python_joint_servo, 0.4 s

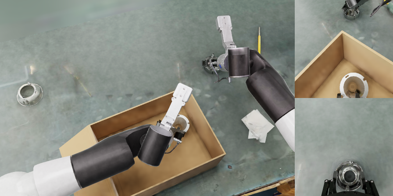R joints 71 34 -68 -55 101 48 -38, 676 -281 38, 56 -4 -83, -8 -100 -1, 48. L joints -74 19 86 -98 -119 39 58, 447 -77 56, 45 -33 -83, -60 -80 0, 31. Camera 123 60 967, 44 -8 -90, -17 -99 0
right.servo_j([1.239, 0.585, -1.180, -0.959, 1.760, 0.845, -0.661])
right.gripper.move(0.048)
left.servo_j([-1.293, 0.334, 1.503, -1.706, -2.072, 0.677, 1.008])
left.gripper.move(0.031)

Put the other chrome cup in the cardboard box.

right.servo_j([1.247, 0.588, -1.196, -0.958, 1.767, 0.841, -0.659])
right.gripper.move(0.044)
left.gripper.move(0.032)
